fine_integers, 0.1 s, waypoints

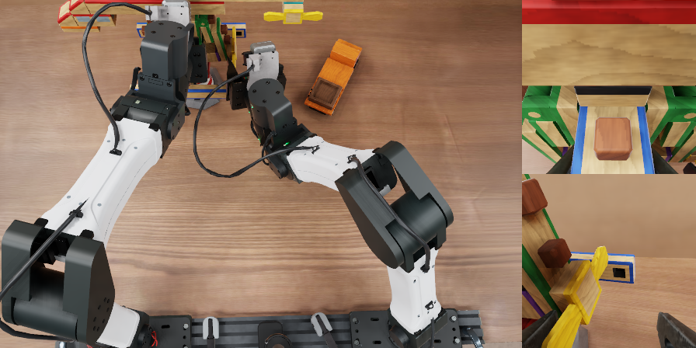R 505 33 140, 94 26 -21, 23 -96 -14, 61. L 497 145 225, 88 -2 -48, -2 -100 -1, 31. Camera 27 25 885, 31 -2 -95, -3 -100 1
50531,3319,13994,-22592,-1448,-17879,6096,49710,14493,22498,26967,-429,16058,3121

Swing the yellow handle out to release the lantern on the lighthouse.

49479,-545,17231,-22638,-1055,-18018,6202,49682,14494,22843,26869,-420,16160,0
